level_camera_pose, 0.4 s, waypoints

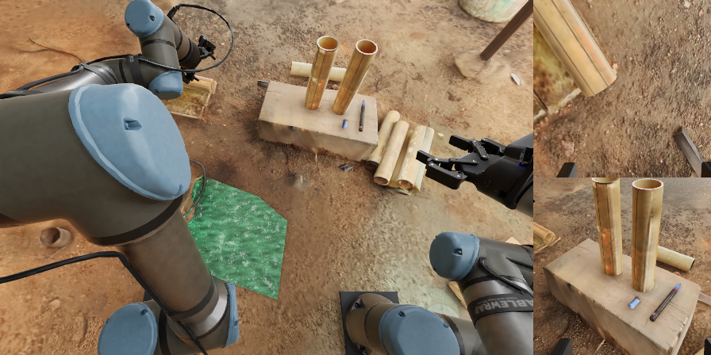R 364 443 276, -37 48 79, 91 0 42, 88. L -205 585 669, 18 84 51, 67 -48 57, 83. Camera 818, 0 91 41, 100 0 0
R591611319463548579591500542088 L449646417518584551567452557083

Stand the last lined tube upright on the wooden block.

L418658438522594525534469588084
